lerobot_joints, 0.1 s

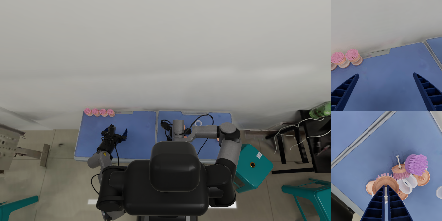R joints -61 -38 77 -109 132 -76 128, 307 -49 119, 18 10 -98, 75 -66 7, 4. L joints 23 9 24 -122 -125 -54 -43, 342 323 183, 80 -19 -56, -24 -97 -1, 102. Camera 19 -4 1364, 36 0 -93, -1 -100 -1
{"right_j1.pos": -61.2, "right_j2.pos": -38.4, "right_j3.pos": 77.2, "right_j4.pos": -109.0, "right_j5.pos": 131.9, "right_j6.pos": -75.7, "right_j7.pos": 128.2, "right_grip.pos": 4, "left_j1.pos": 22.5, "left_j2.pos": 8.8, "left_j3.pos": 24.3, "left_j4.pos": -122.3, "left_j5.pos": -124.7, "left_j6.pos": -53.9, "left_j7.pos": -43.3, "left_grip.pos": 100}

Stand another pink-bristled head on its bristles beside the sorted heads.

{"right_j1.pos": -59.2, "right_j2.pos": -43.7, "right_j3.pos": 77.7, "right_j4.pos": -112.8, "right_j5.pos": 132.9, "right_j6.pos": -73.8, "right_j7.pos": 127.6, "right_grip.pos": 0, "left_j1.pos": 22.5, "left_j2.pos": 8.8, "left_j3.pos": 24.3, "left_j4.pos": -122.3, "left_j5.pos": -124.7, "left_j6.pos": -53.9, "left_j7.pos": -43.3, "left_grip.pos": 100}
